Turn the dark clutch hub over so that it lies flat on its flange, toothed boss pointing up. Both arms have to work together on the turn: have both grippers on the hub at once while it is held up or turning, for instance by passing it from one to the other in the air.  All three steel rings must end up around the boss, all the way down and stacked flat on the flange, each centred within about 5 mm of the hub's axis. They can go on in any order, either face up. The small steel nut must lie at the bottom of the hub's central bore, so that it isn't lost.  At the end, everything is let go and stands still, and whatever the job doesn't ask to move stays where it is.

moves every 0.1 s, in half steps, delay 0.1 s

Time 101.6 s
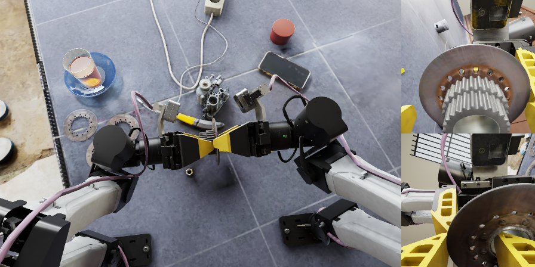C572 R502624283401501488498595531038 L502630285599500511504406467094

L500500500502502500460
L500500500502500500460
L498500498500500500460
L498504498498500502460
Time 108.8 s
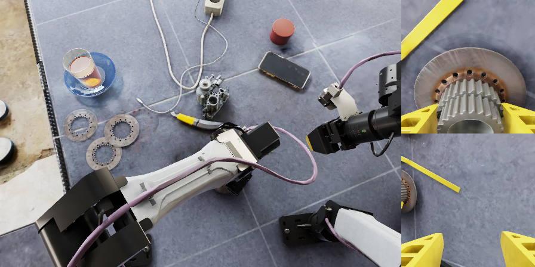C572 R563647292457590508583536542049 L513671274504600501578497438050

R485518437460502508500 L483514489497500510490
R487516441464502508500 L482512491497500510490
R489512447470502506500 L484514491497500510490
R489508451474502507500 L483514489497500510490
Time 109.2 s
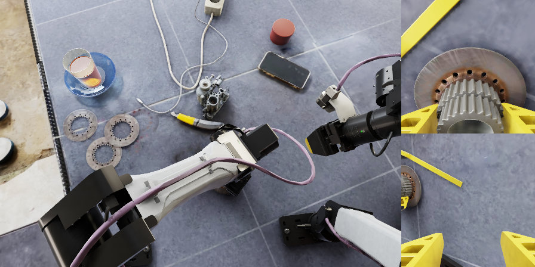C572 R563648290456590503583539540049 L513672274504600501578497438050

R489508451474502507500 L481514489497500510490
R488508453476502507500 L481514489497500510490
R488508453476502507500 L481514489497500510490
R488510453476502507500 L481514489497500510490
R488510453476502507500 L481514489497500510490
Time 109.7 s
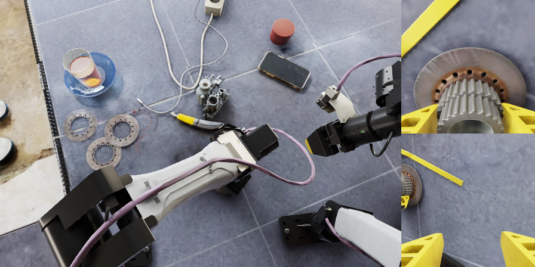C572 R563648290456590503583539540049 L513672274504600501578497438050

R488508453476502507500 L481514489495500510490
R488508453476502507500 L481514489495500510490
R488510453476502507500 L481514489495500510490
R488510453476502507500 L481514489495500510490
R488508455476502507500 L481514489495500510490
R488508453476502507500 L481514489495500510490
R488508453476502507500 L481514489495500510490
R488510453476502507500 L481514489495500510490
R488510453476502507500 L481514489495500510490
R488508453476502507500 L481514489495500510490
R488510453476502507500 L481514489495500510490
R488510453476502507500 L481512489495500510490
R488508453476502507500 L481514489495500510490
R488508453476502507500 L481514489495500510490
R488510453476502507500 L481514489495500510490
R488510455476502507500 L481514489495500510490
R488508455476502507500 L481514489495500510490
R488508453476502507500 L481514489495500510490
R488508453476502507500 L481514489495500510490
R488510455476502507500 L481514489495500510490
R488510455476502507500 L481514489495500510490
R488508453476502507500 L481514489495500510515
R488508453476502507500 L481514489495500510515
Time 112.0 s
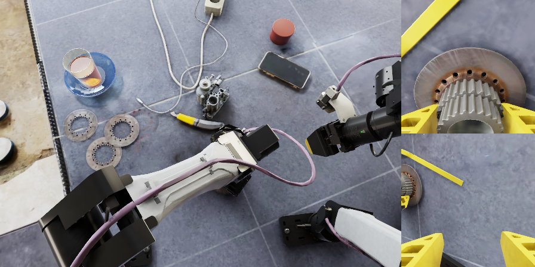C572 R563648290456590503583539540049 L512673274504600501578498438057

R488508455476502507500 L481512489495500510514
R488510453476502507500 L486504493498500508500
R488508453476502507500 L490500495498500506500
R488508455476502507500 L490500495498500506500
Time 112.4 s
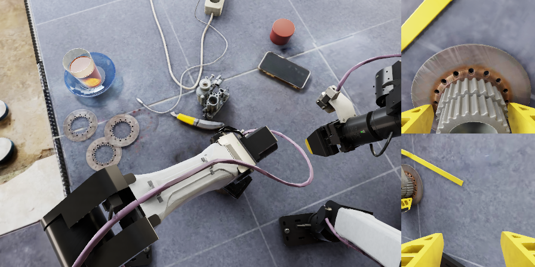C572 R563648290456590503583539540049 L512674274503600501578498438064

R488510455476502507500 L490500495498500506500
R488510453476502507500 L490500495498500506500
R488508453476502507500 L490492495498500506500
R488508453476502507500 L490484495498500506500
R488508455476502507500 L492464496
R488508455476502507500 L498444500
R488508455476502507500 L494428506502504498500
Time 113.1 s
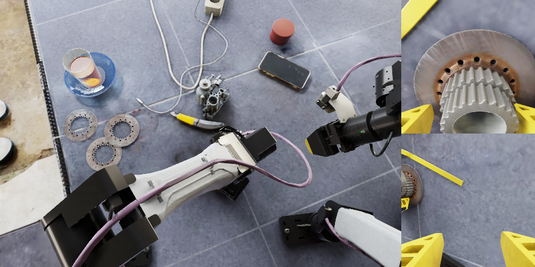C572 R563648290456590503583539540049 L509673272498600498578501438064

R488508455476502507500 L485418509502508494500
R488508455476502507500 L461422514502514494500
R490508457478502505500 L445430519502520492500
R492506466482502505500 L431446524502526494500
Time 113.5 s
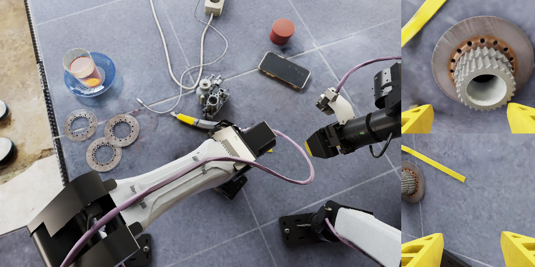C572 R562648287455589498582542538049 L505665274498600499576501435064

R495502478488502503500 L425464516502530496500
R497500486492502502500 L442476507500528498500
R497500488492502502500 L454480508502526496500
R497500490494502502500 L463482510502524494500
